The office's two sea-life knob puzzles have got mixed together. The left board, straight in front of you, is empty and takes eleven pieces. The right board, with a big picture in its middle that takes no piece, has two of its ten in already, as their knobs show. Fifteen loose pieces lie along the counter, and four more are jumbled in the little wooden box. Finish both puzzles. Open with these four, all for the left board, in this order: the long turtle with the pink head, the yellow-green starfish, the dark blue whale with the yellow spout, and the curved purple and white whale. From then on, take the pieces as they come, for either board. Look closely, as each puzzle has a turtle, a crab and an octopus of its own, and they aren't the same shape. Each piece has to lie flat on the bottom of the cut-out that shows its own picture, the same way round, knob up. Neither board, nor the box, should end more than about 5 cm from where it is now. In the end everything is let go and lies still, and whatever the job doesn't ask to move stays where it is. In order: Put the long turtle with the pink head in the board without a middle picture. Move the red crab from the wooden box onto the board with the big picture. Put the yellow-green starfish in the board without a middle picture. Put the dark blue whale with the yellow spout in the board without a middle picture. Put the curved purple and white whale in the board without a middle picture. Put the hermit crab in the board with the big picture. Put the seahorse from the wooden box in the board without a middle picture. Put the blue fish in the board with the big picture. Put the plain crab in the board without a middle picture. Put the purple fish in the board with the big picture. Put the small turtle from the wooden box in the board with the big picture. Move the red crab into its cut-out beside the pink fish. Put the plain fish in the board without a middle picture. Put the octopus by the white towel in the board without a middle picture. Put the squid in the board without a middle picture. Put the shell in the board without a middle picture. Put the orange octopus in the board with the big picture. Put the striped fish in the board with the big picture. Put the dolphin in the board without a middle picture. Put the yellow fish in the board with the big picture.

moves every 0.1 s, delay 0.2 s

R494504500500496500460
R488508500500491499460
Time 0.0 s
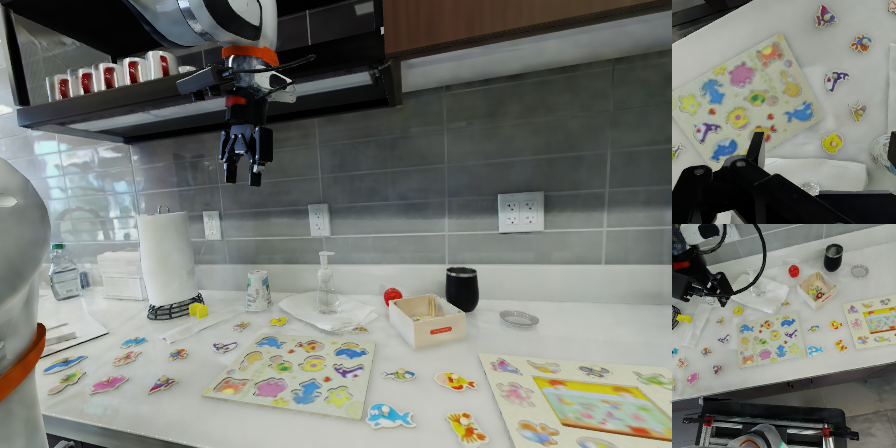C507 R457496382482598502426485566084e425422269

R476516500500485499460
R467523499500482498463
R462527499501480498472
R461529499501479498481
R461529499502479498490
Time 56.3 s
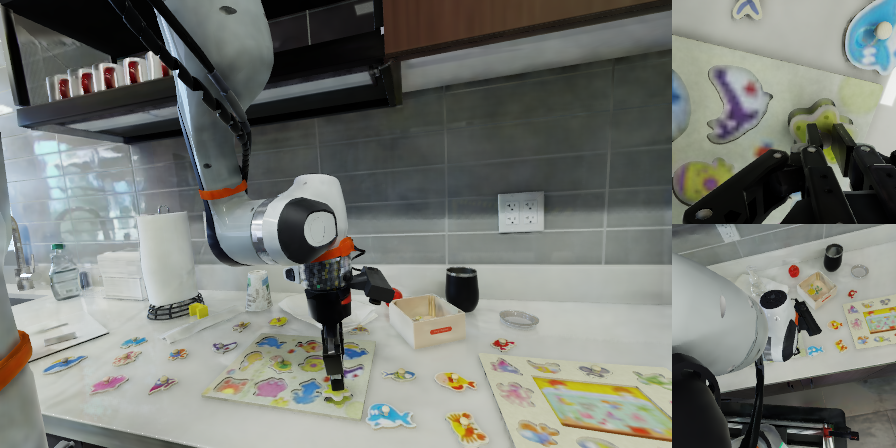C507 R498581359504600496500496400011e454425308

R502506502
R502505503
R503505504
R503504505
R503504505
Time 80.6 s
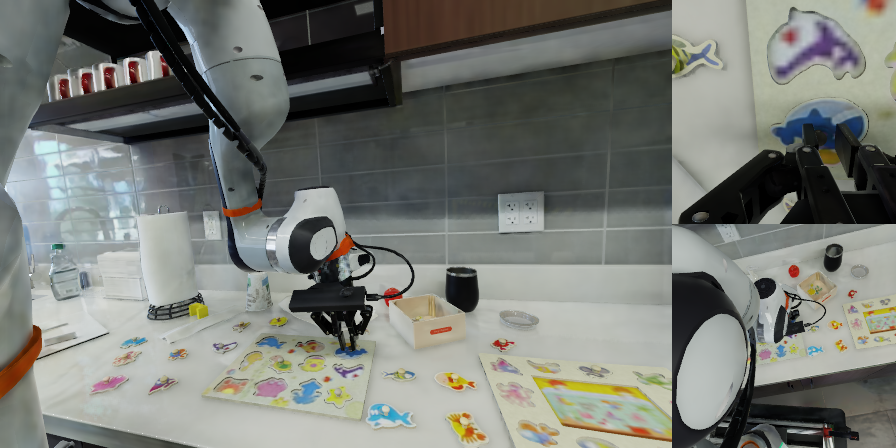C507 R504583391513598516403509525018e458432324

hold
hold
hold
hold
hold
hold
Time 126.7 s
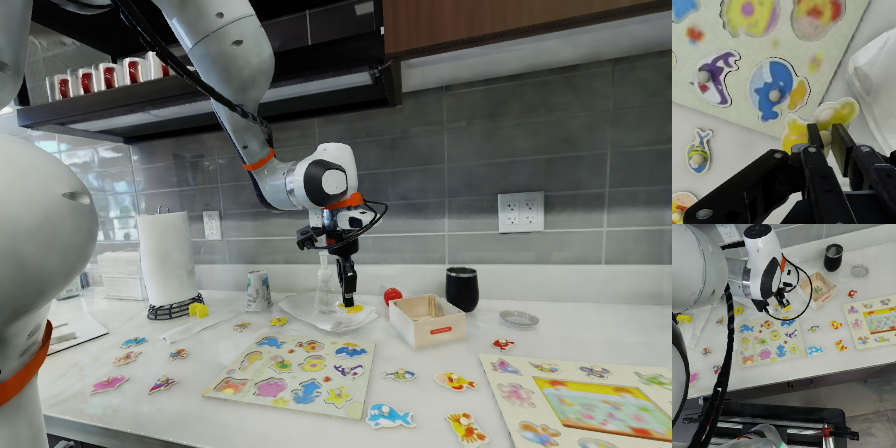C507 R504563401502600502482498598011e447428322

R466498493502469500490
R466498492502469501490
R467498492502469501490
R468498493502470501490
R468498493502470500490
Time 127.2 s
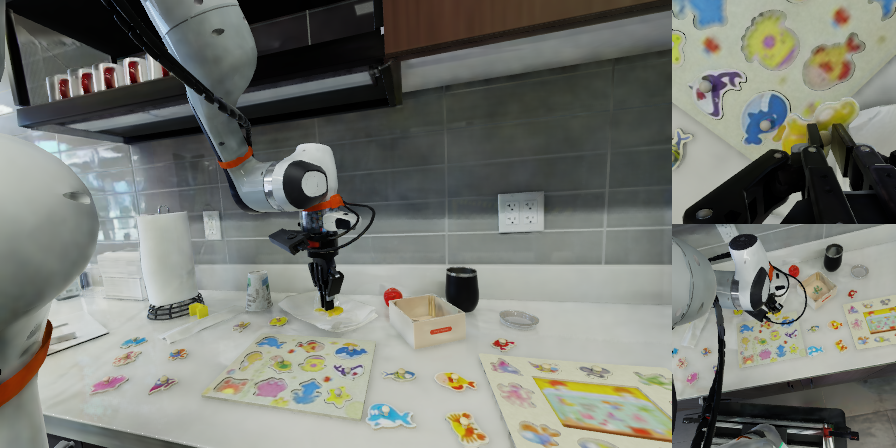C507 R493563399501600504452497587011e445426317

R468498493501469500490
R468498493501469500490
R468498494502469501490
R469498494502470501490
R469498494502470501490
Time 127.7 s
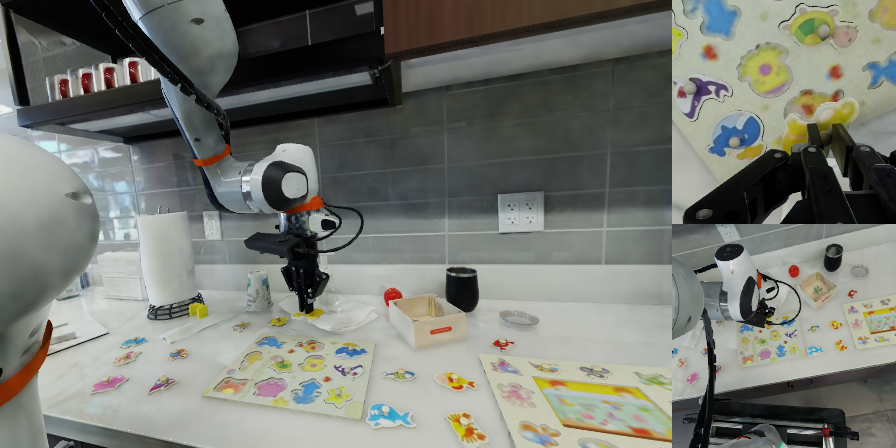C507 R480563396498600504421496562011e443424311

R468498494502470501490
R468498494502470501490
R468499494502470501490
R468500495502470502490
R469502495502470502490
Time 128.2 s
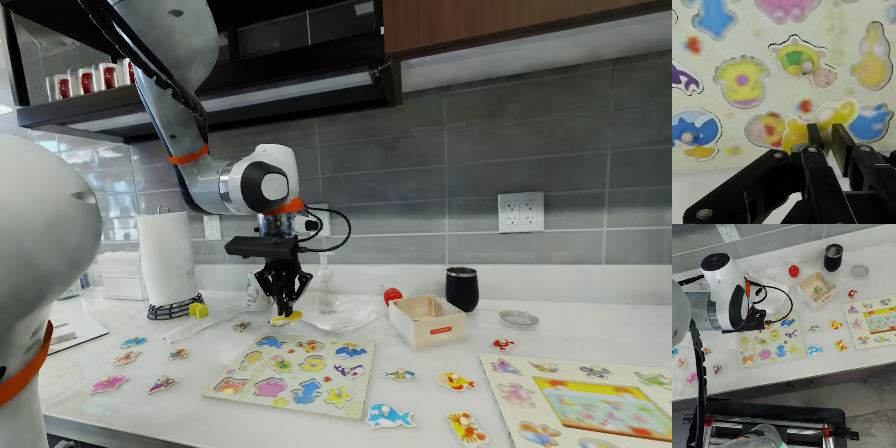C507 R470563393497600504406495533011e441422307

R469504495502470502490
R469507496502470502490
R469510497501471502490
R472514498501471503490
R475518499501471503490
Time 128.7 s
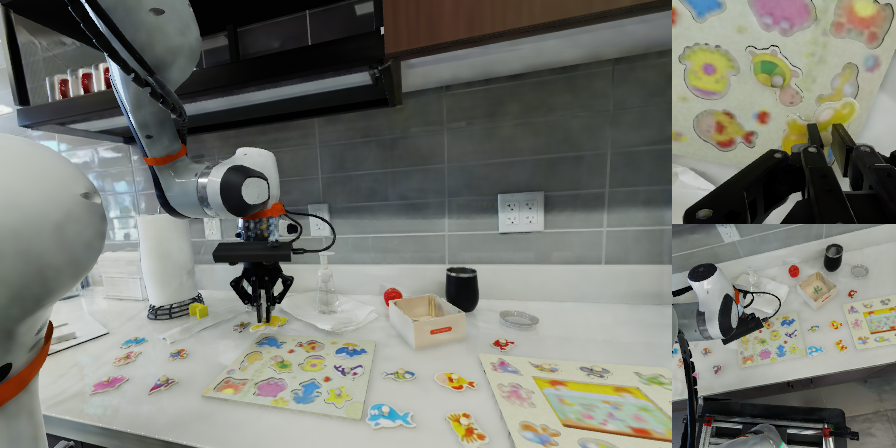C507 R459565390495600503400495496011e440422304

R482524501501471503490
R487527502501473502490
R492525504501479502490
R495524505501483501490
R496521506500487501490
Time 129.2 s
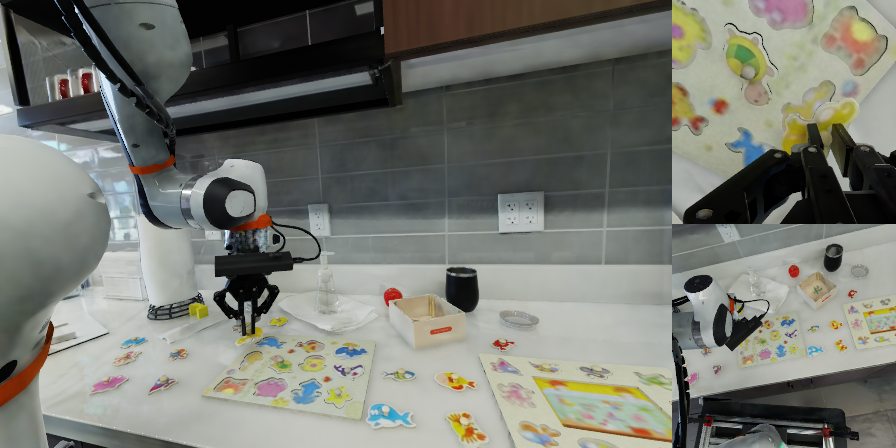C507 R450571387492600501409493459011e438422308

R497519507500489501490
R497517508500490502490
R497515509501491502490
R498515510501494502490
R499515511501496501490
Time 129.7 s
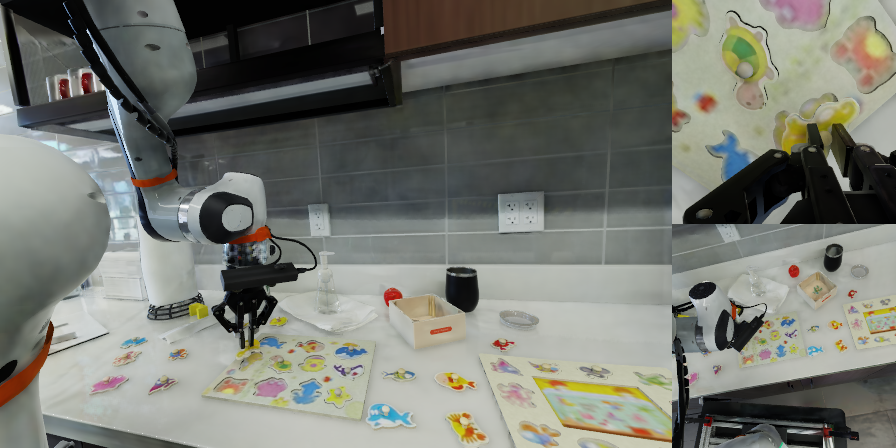C507 R449576386492600499416493446011e438424313

R500513511
R501511511
R501508511
R501506510
R500505510
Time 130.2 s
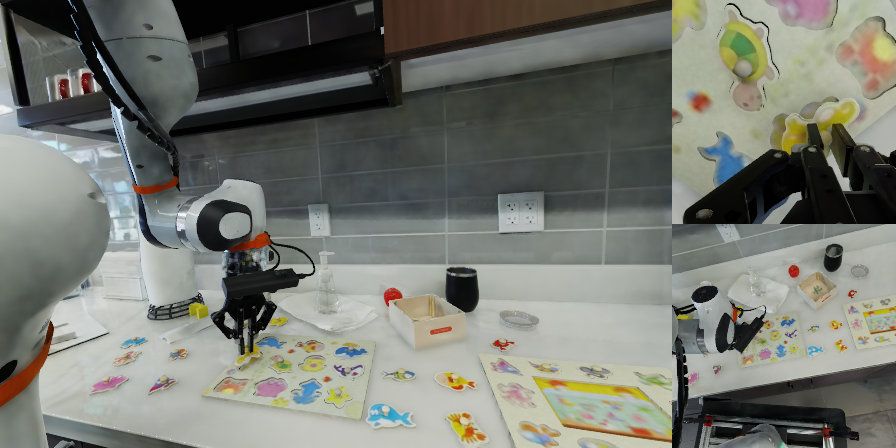C507 R449579386492600499418493443011e438425316

R500505510
R501505509
R501504506
R501503503
hold
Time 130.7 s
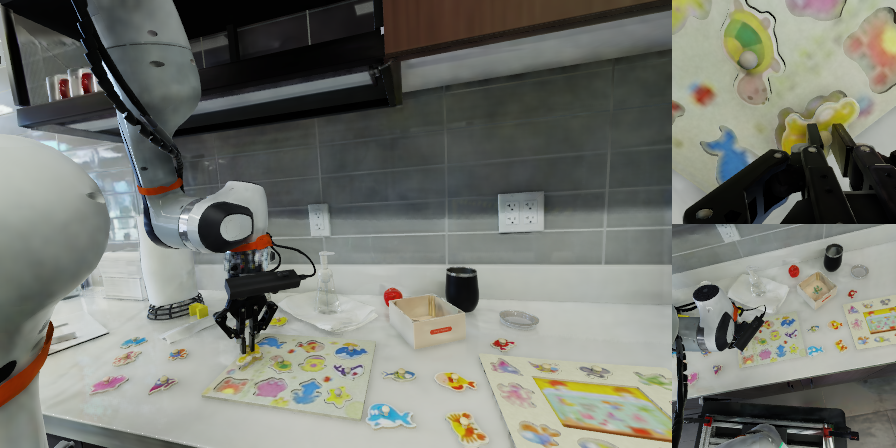C507 R449580388491600500418493443011e438426318

hold
R499498499
R499498499
R499498499
R499498499
R500498499
R500498499
R500498499
R500498499
R499501499
R499504500
R499505499
R499507499
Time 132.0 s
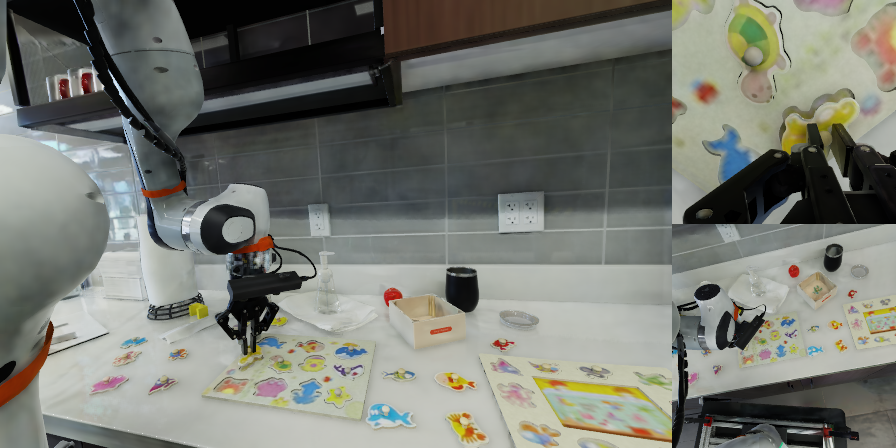C507 R449581389491600500419492442011e438426320

R501507498
R502508498
R504507497
R504507497
R504506498
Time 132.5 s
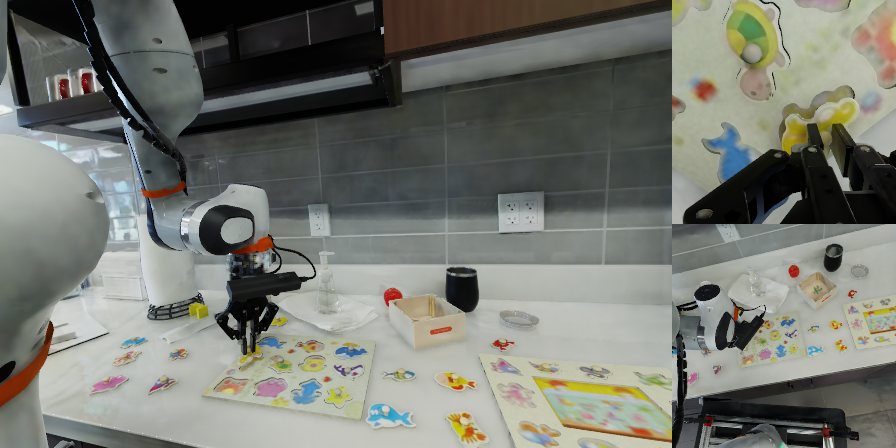C507 R449581389490600500418492443011e438427320

R503506498
R502506498499499500514
R502506498499499500506
R501506498499499500506
R501506499
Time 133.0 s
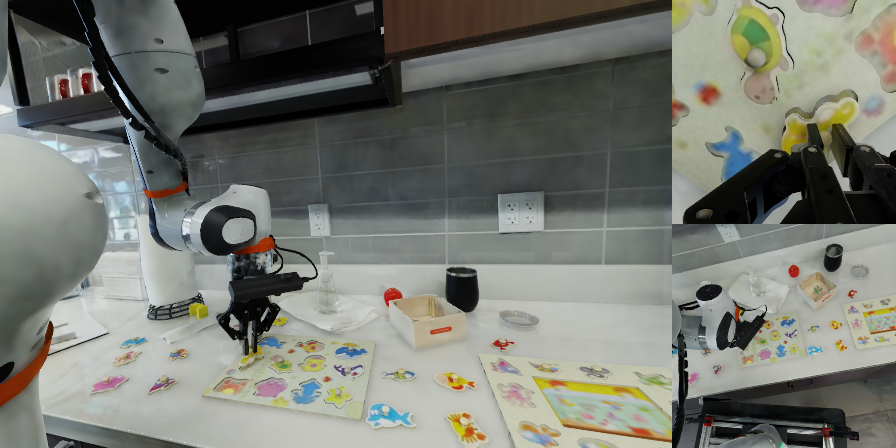C507 R450582389490600500419492443014e438427320

R501504500
R500502501
R500500502
R500499502
R500499502
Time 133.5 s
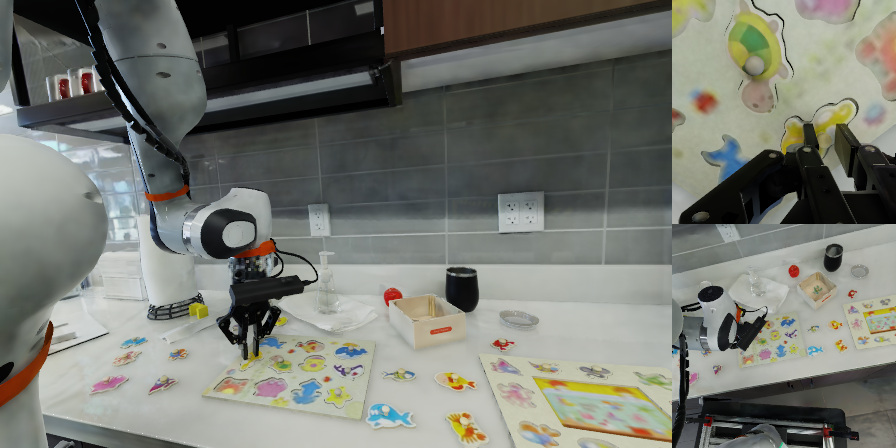C507 R450583388490600499419492442016e438427321

hold
hold
R500499500500500500512
R500499500500500500512
R500499500500500500510
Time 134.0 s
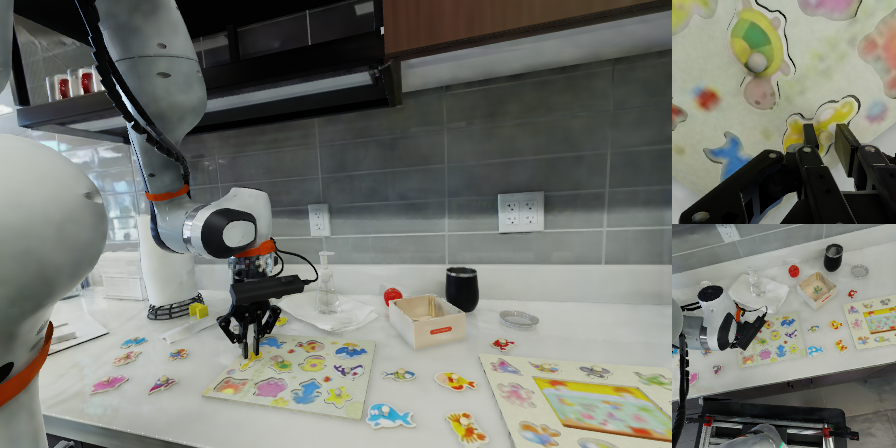C507 R450583389491600500419492442018e438427321

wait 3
R500497500
R500495500
R500489499
R500483499
R489478500499503500500
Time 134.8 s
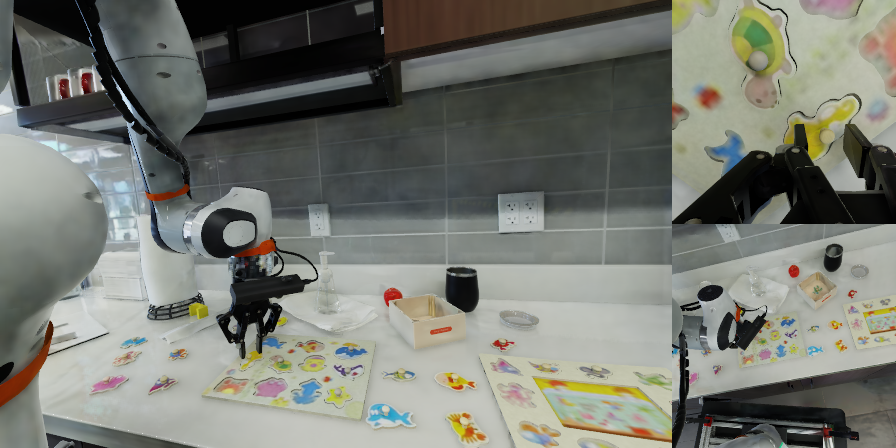C507 R450583389491600500419492442029e438427321

R478475501499507499500
R465478503498511499500
R456483503498513498500
R452489502498515498500
R453492502498515497500
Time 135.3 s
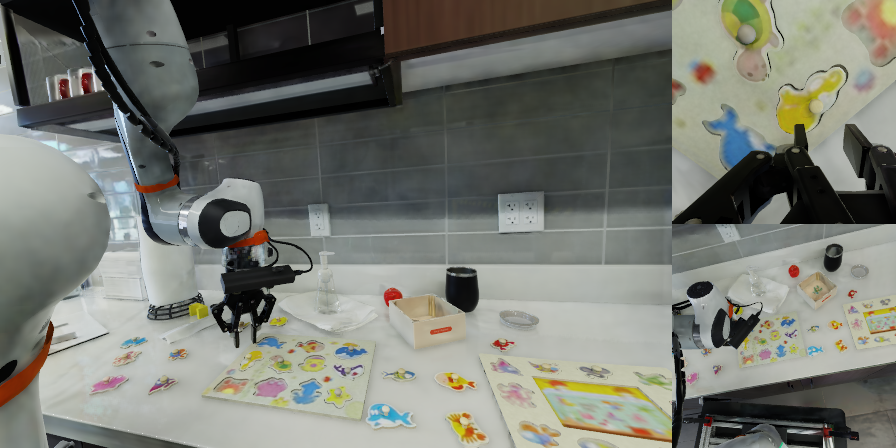C507 R445578392491600502416494447029e437426318

R455494503498516497500
R456495505498516497500
R457496507499517497500
R457498508499517497500
R458500509498517496500
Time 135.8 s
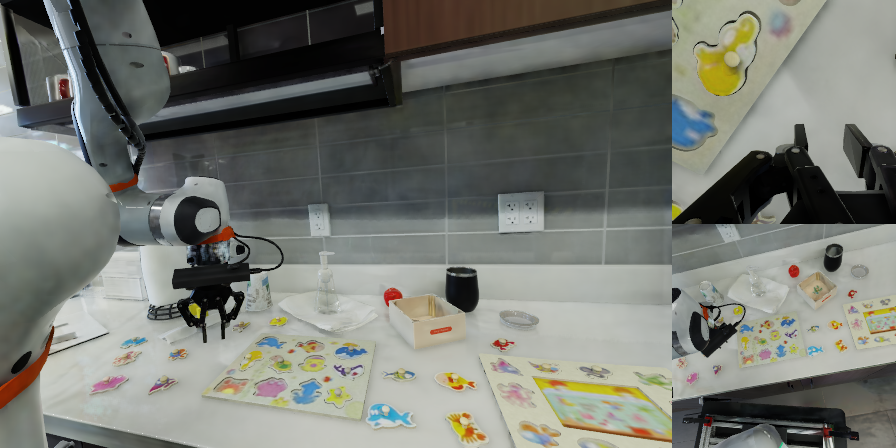C507 R427576395494600501407495463029e432425317

R458503509498516496500
R459507509497516496500
R462509508497515496500
R472509506497512497500
R480513504496510497500
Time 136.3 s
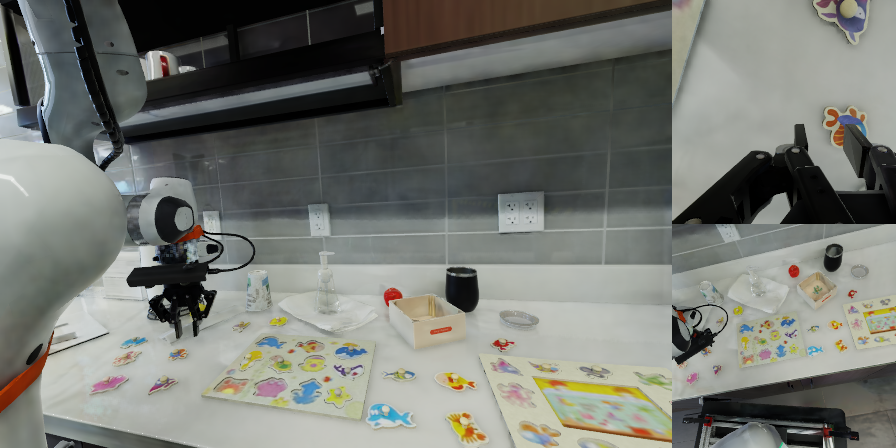C507 R410575399496600503402497481029e427426319

R487516502496509497500
R490517501497508497500
R492515501497507497500
R495514500498505497500
R497512501499503497500
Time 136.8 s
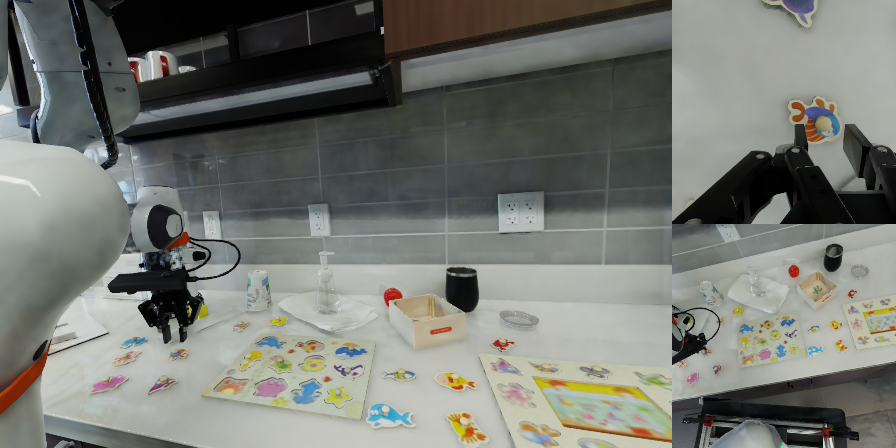C507 R403579400498600501400498492029e424429324

R499512500499502498500
R500511500
R500511501
R500510501
R500508501
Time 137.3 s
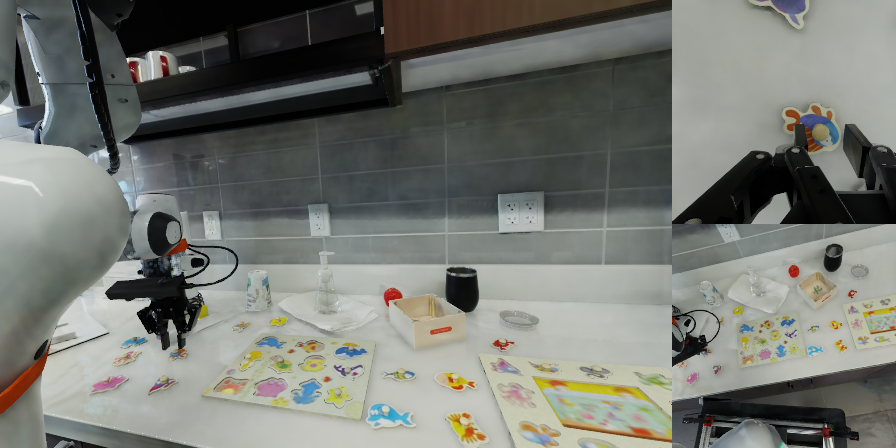C507 R402583400499600499400498495029e422431327

R500506501
R500504501
R500502500
R500502500
hold
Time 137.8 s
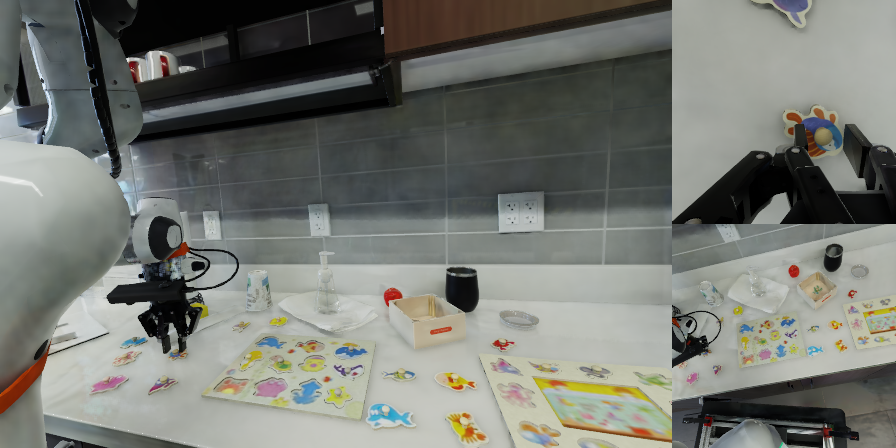C507 R402585400499600499400499495029e422432329

hold
hold
hold
hold
hold
hold
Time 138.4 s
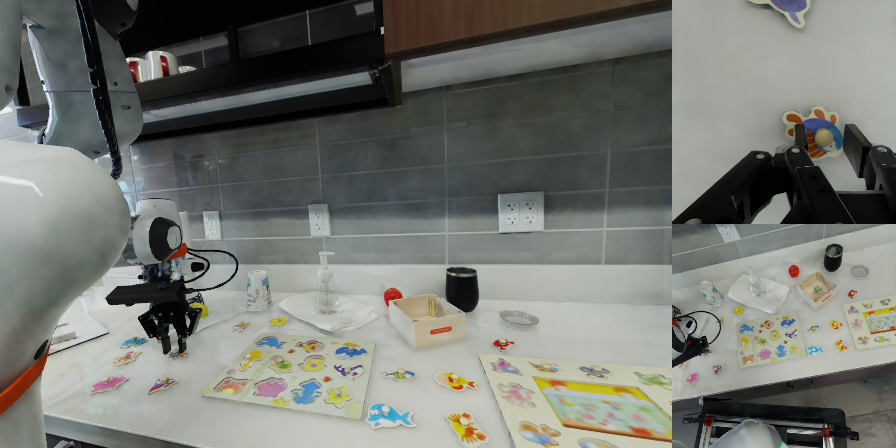C507 R402585400499600499400499496029e421432329

hold
hold
R501500501500500499471
R501500501500500499471
R500500500500500500474
R500501500500500500483
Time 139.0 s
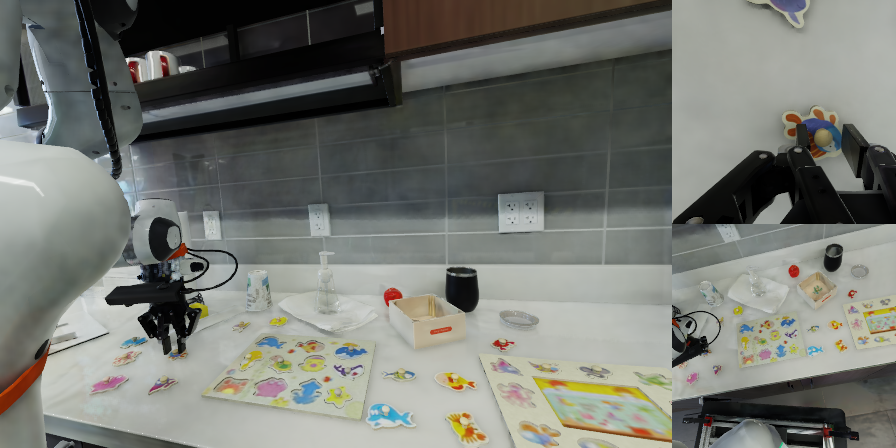C507 R402585400500600500400500496022e421432329

R500497499500500500487
R500494499500500500487
R500486499500500500487
R500479499
R505467496499499500490
R511457492498498500490
R524458485497496501490
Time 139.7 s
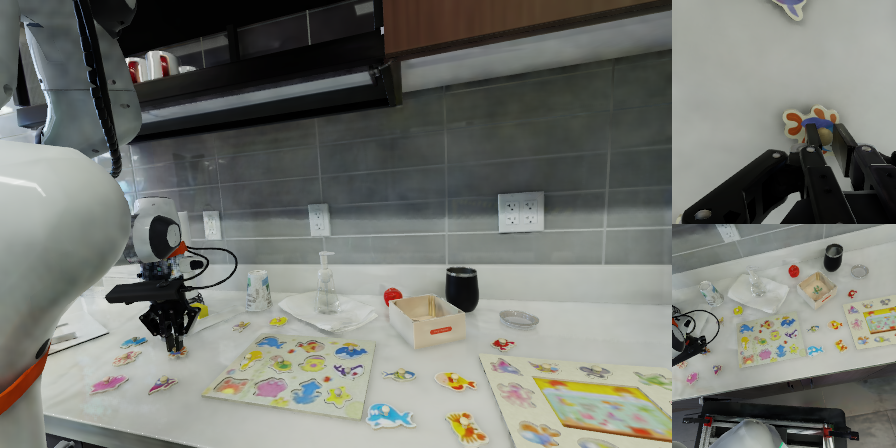C507 R401584402500600501400500496013e422432328

R535462479497495501490
R545472473497494501490
R549481468497493502490
R549487467497493502490
R547490466497493502490
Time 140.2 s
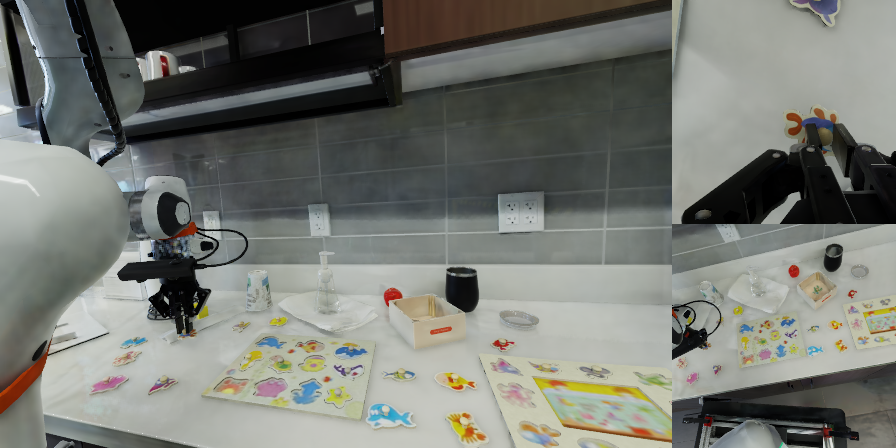C507 R411573400500600500400500493013e427427319

R545491467497493503490
R544491468497493503490
R543491469497493503490
R543491469497493503490
R542491470497493503490
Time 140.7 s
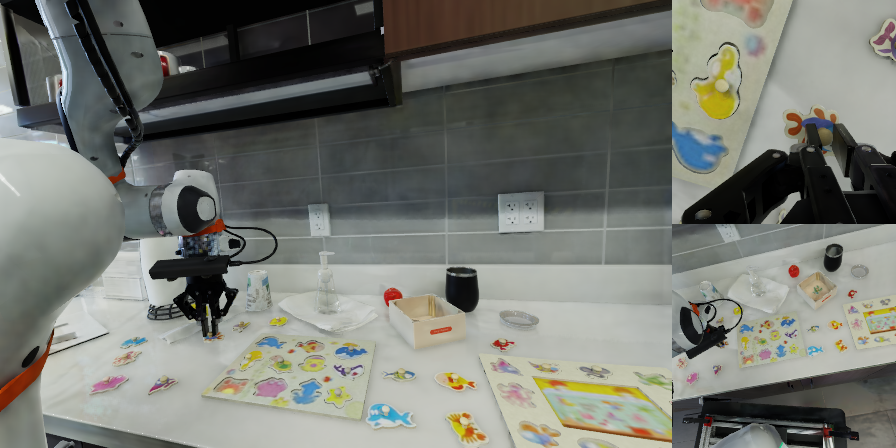C507 R429572393500600497401500487013e432424313

R542492470497492503490
R542492470497492503490
R542492470497492503490
R542492471497492503490
R542492471498492503490
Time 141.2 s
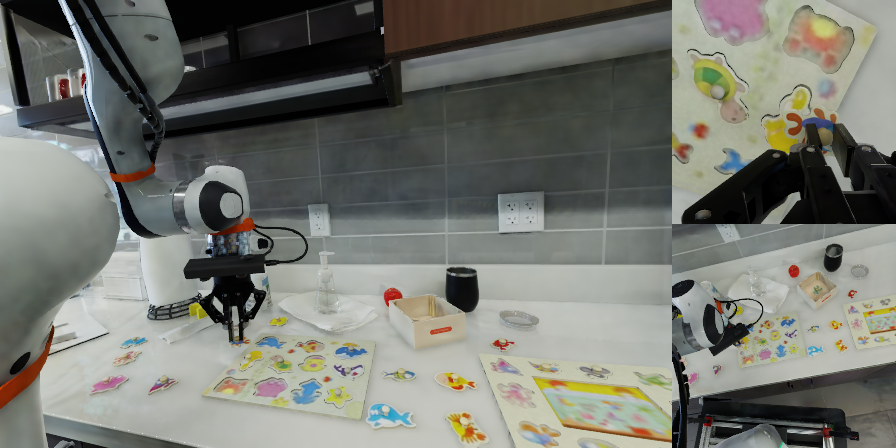C507 R447572386499600494402498481013e437423309

R542492472498493503490
R542492472498493503490
R541493472498494502490
R540493473498494502490
R539493473498494503490
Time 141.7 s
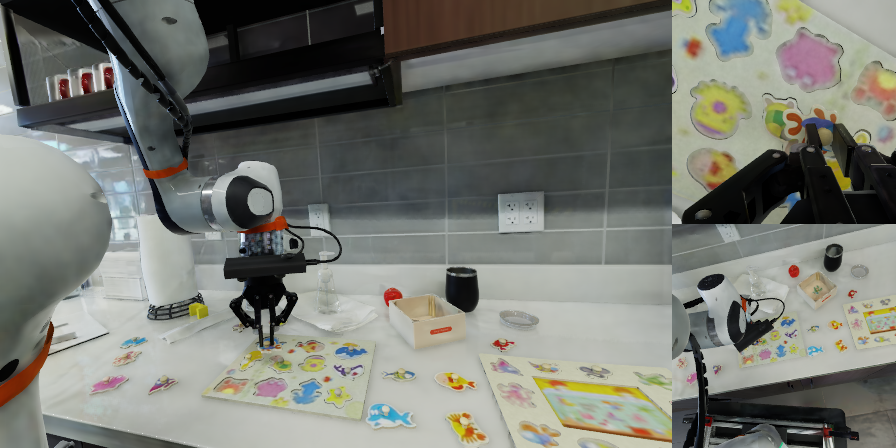C507 R464572378498600492403496475013e441422307

R539493474499494503490
R540493475499494503490
R541492476499494503490
R541492477498494503490
R542493479498494502490
